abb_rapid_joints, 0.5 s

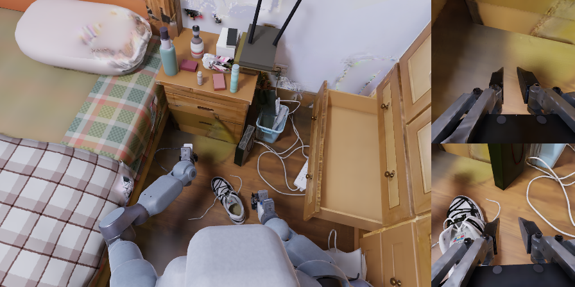R joints -76 49 -5 112 47 -22 36, 407 -184 193, 72 7 -69, 12 -99 2, 28. L joints 23 -65 37 -65 -76 19 -36, 660 133 151, 67 -3 -74, -4 -100 0, 19. Camera 27 38 1448, 47 -3 -88, -5 -100 1
T_ROB_R: MoveAbsJ [-76.0,49.3,-4.7,111.9,47.4,-21.8,36.0], vmax, fine, tool0;
T_ROB_R: g_MoveTo 28.1;
T_ROB_L: MoveAbsJ [23.2,-65.1,36.6,-65.5,-76.0,19.4,-36.1], vmax, fine, tool0;
T_ROB_L: g_MoveTo 19.4;

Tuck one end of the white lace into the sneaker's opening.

T_ROB_R: MoveAbsJ [-67.6,44.8,-13.5,110.9,41.1,-26.9,19.7], vmax, fine, tool0;
T_ROB_R: g_MoveTo 27.6;
T_ROB_L: g_MoveTo 19.8;
